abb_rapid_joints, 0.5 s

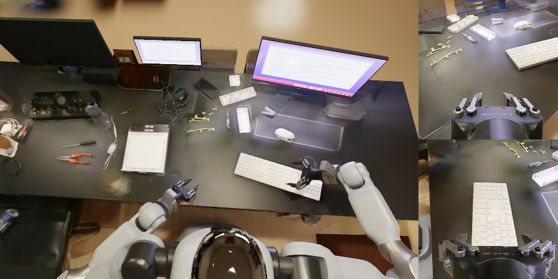R joints -83 11 31 103 30 -14 -61, 368 -316 115, 20 59 -78, 95 -32 0, 102. L joints 112 -39 -30 -145 -39 41 -7, 303 120 126, 60 -45 -66, -60 -80 0, 40. Camera 59 35 1282, 37 2 -93, 5 -100 -1
T_ROB_R: MoveAbsJ [-82.9,11.4,30.7,103.1,30.1,-14.0,-60.6], vmax, fine, tool0;
T_ROB_R: g_MoveTo 101.8;
T_ROB_L: MoveAbsJ [111.9,-39.0,-30.3,-145.0,-38.8,40.5,-6.7], vmax, fine, tool0;
T_ROB_L: g_MoveTo 39.6;

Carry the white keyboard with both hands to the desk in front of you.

T_ROB_R: MoveAbsJ [-22.1,26.1,-19.3,86.8,9.3,1.9,-87.7], vmax, fine, tool0;
T_ROB_L: MoveAbsJ [39.2,-33.3,40.0,-137.9,-68.5,41.6,-33.9], vmax, fine, tool0;
T_ROB_L: g_MoveTo 0.0;
